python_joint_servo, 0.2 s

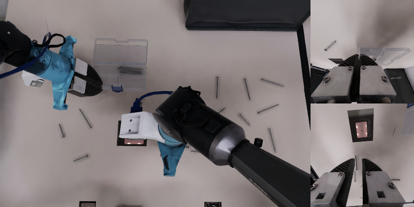R joints 45 100 -65 2 58 -40, 221 -52 33, -1 3 -100, 100 -9 -1, 20. L joints -6 112 -73 -38 60 -72, 349 122 27, -3 -52 -85, 100 -4 -1, 2. Camera 119 -29 692, 27 1 -96, 0 -100 -1
right.servo_j([0.778, 1.752, -1.133, 0.026, 1.010, -0.693])
right.gripper.move(0.020)
left.servo_j([-0.098, 1.963, -1.266, -0.657, 1.043, -1.251])
left.gripper.move(0.002)

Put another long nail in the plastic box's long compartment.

right.servo_j([0.794, 1.730, -1.113, 0.002, 1.038, -0.657])
right.gripper.move(0.021)
left.gripper.move(0.000)
